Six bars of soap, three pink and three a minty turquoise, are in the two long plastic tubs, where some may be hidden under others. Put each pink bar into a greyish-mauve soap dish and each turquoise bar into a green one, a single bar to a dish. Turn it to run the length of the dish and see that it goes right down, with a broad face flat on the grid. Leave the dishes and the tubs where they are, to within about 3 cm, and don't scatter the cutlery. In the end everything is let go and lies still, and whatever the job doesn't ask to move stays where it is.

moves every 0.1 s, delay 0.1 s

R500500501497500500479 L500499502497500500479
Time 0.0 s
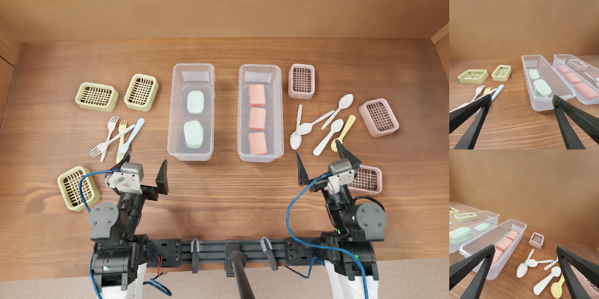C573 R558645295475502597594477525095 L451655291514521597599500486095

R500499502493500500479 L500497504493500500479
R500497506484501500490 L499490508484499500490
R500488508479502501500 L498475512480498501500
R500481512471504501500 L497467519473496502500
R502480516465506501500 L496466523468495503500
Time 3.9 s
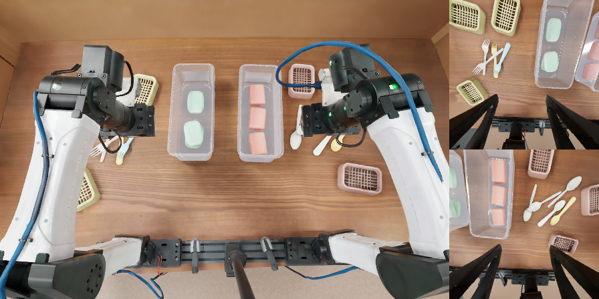C573 R559641308500598522600499505074 L448642307499597522600500505075

hold
R495502500499500500493 L505501502500501500510
R490505501499501501493 L509502505500501500510
R481512503498502501500 L518505511499501499505
R474519506498503501500 L525508517499500499500
R463529509497505501500 L535518522496500498488
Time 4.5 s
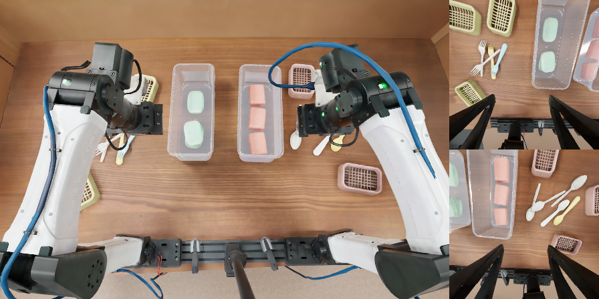C573 R553643309499598521600499506068 L454643309499598520600500502084

R457538508495507500500 L541525524494500497488
R457545505493508500500 L541530524493500497494
R461547503492509500500 L540531523493500497500
R470545501493508499500 L536528520494500496500
R476543500493507499500 L533527518494499496500
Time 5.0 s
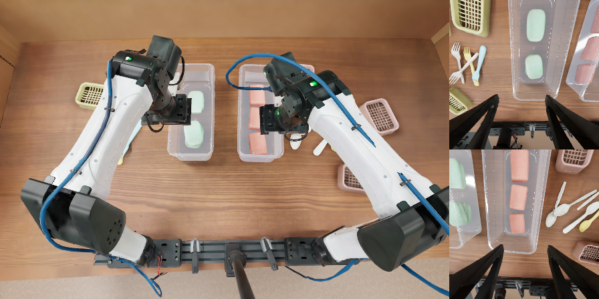C573 R533658314499599516600501502068 L469656318499600509600501499072

R484540499494506498500 L526526513494499497500
R490539498494505498500 L521526510494499497500
R496534496495504498500 L514525505495499497500
R500530495495503498500 L509523502496499498500
R503523494496502498500 L504519498496500499500
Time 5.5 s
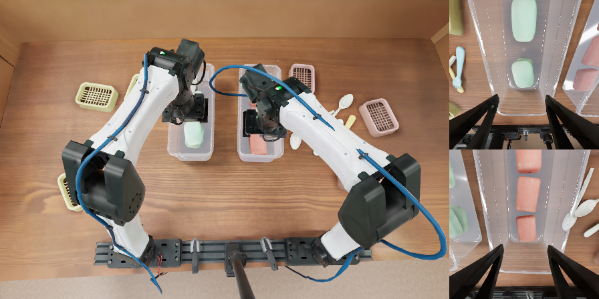C573 R528670315501599511600500497068 L476666322500600502600500500072

R505519495496501499500 L499518495496500500500
R505514495497500499500 L498515495496500500500
R504512495 L499513494496500499500
R505511495 L499511495497500499500
R505511495 L499510495497500499500
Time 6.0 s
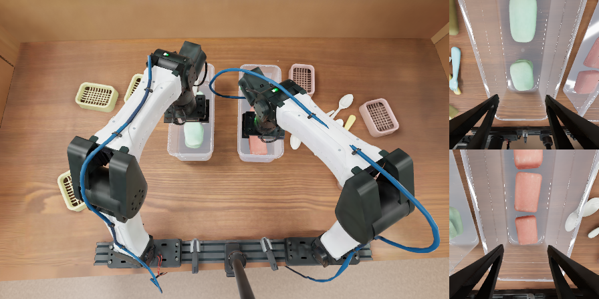C573 R528672315501599510600499496068 L476668322499600501600501500072

R505510495 L499510495497500499500
R504510495 L499510495497500499500
R504510495 L499510495497500499500
R505510495 L499510495497500499500
R505510495 L499510495497500499500
R505510495 L499508496
R504510495 L500505498
R504509495 L500502499
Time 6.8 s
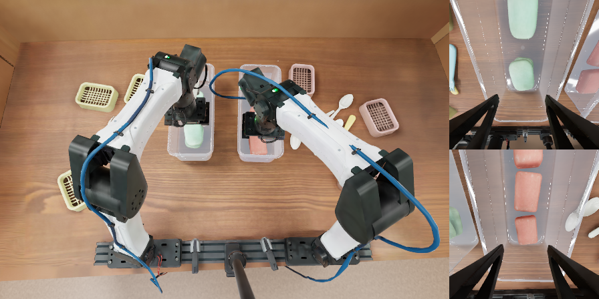C573 R528673315502600510600499496068 L476670321500600499600500500072

R504507496
R503506497
R503506497
R503506497
R503506497
R503506497
R503505498
R501503499
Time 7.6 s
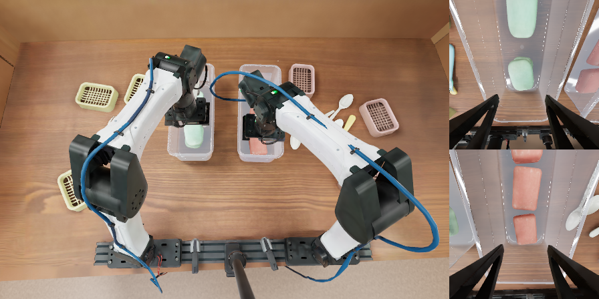C573 R528674314502600508600498497068 L476670321500600498600500500072

hold
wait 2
R500504500 L500504500
R500507500 L499507500
R501517499 L499516499
R502524499499500499500 L498524499499501501500
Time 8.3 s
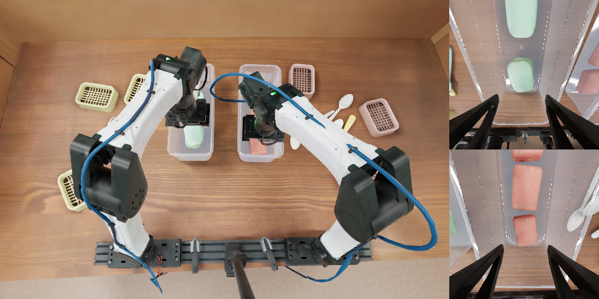C573 R528676315502600509600499496068 L477673321501600499600499499072

R503529498 L497529498
R503531498 L497531497
R503527499 L497527498499500502500
R503524498 L497524498
R503518499499500498500 L498518499
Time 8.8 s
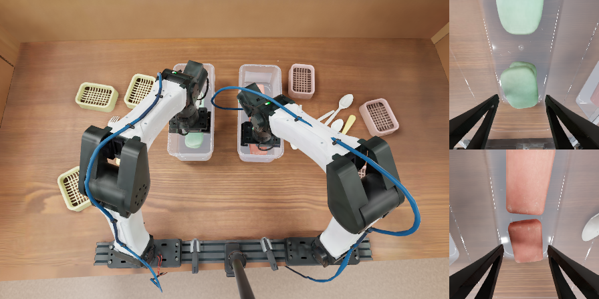C573 R528689314502600508600498496068 L476685320500600498600500498072

R503515499 L498515499
R502511500 L499510499
R502507500 L499507500
R502503500 L498503500
R502501501 L498502500
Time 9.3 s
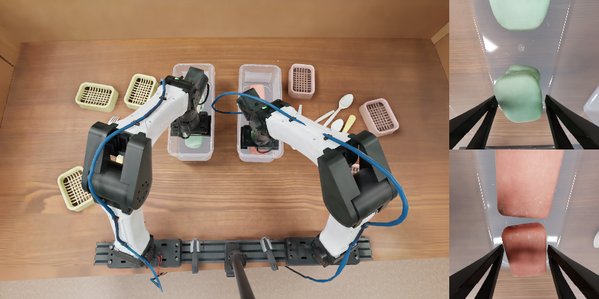C573 R528693314503600507600497496068 L476689320500600498600500498072

R502501501 L498502500
R502501501 L499502500
L499502500
L499502500
L498502500
L498502500
L499502500
L499502500
L499502500
L498502500
L498502500
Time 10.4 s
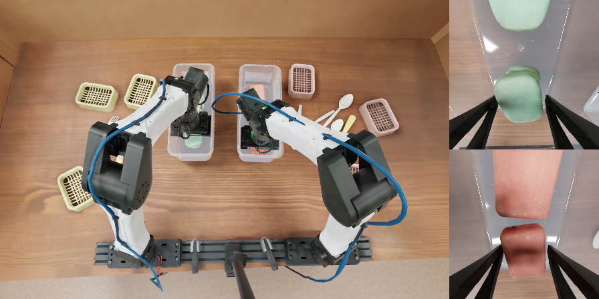C573 R529693314504600508600496497068 L476689320500600498600500498072

L499502500
L499502500
L498502500
L498502500
L499502500
L499502500
L498502500
L498502500
L499502500
L499502499
L499502500
L498502500
R500500499500501500476 L498502500500499501471
R500500499500500500476 L498502500500499501471
R500499500500500500486 L499500499500500501481
R499499500500500500486 L499500500500500501481
R499499500500501500486 L499500500500499501481
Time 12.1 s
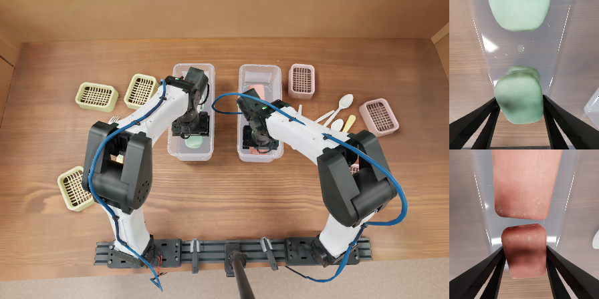C573 R529693314504600508600496496058 L476690320500600498600500498063

R500500500 L500500500500500500490
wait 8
R498489505502500501490 L501490504502500499490
R496478510504500502490 L502479509504500499490
R495459514505500503490 L503462512505500498490
R494441519507500504490 L504444517507500498490
R495421524509500505490 L500426518509499497490
R497407523510501505490 L495415516509499497490
R513409516510511506490 L473420503509495498490
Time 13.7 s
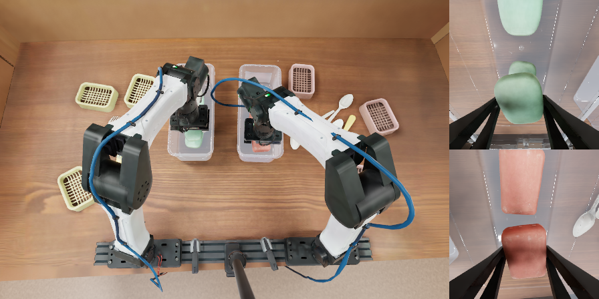C573 R530678316506600504600494495058 L476676321499600493600501498063

R529418506510521506490 L454427493511492498490
R547442492508531505490 L436446478509489499490
R554460485507537505490 L429465467507489500490
R558479475504540504490 L428484460504489502490
R561492468501541502490 L429492459503490502490
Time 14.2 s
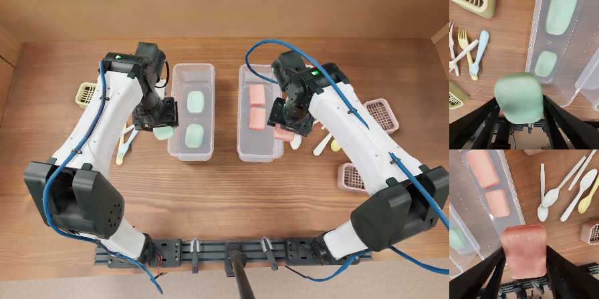C573 R550659313505600507590498457058 L452662311500600497599500515063

R560498467501542502490 L430492463505490503490
R559498468503542501490 L430491465506491503490
R558496470504541501490 L431490465506491503490
R558495472505541500490 L431492464506492504490
R557495475506539499490 L433492465505493504490
